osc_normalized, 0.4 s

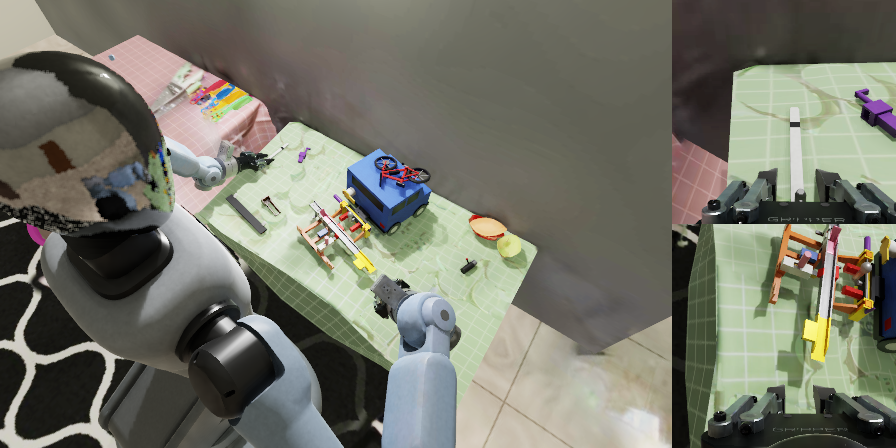R 352 -214 217, 31 47 -83, 94 -2 34, 23. L 580 473 10, 86 2 -50, 3 -100 0, 31. Camera -15 -393 1122, 41 36 -84, 67 -75 0

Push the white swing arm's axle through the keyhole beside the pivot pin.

[0.000, 0.000, 0.000, 0.000, 0.000, 0.000, 0.57, -0.001, -0.007, -0.008, -0.006, 0.008, 0.001, 1.00]
